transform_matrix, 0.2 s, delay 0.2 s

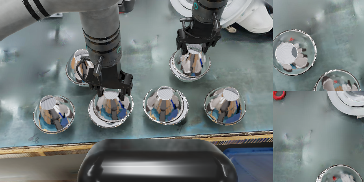R 439 -123 115, 11 2 -99, 9 -100 -1, 43. L 329 59 115, 0 0 -100, -20 -98 0, 43. Camera -8 3 731, 48 0 -88, 0 -100 -1
right matrix: 0.989 0.093 0.113 0.439 0.092 -0.996 0.016 -0.123 0.114 -0.005 -0.993 0.115; gripper: 0.043
left matrix: 0.981 -0.196 0.000 0.329 -0.196 -0.981 -0.004 0.059 0.001 0.004 -1.000 0.115; gripper: 0.043

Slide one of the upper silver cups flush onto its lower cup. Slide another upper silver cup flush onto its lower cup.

right matrix: 0.989 0.095 0.113 0.439 0.094 -0.995 0.016 -0.124 0.114 -0.005 -0.993 0.115; gripper: 0.036
left matrix: 0.981 -0.192 0.000 0.329 -0.192 -0.981 -0.002 0.060 0.000 0.002 -1.000 0.115; gripper: 0.037
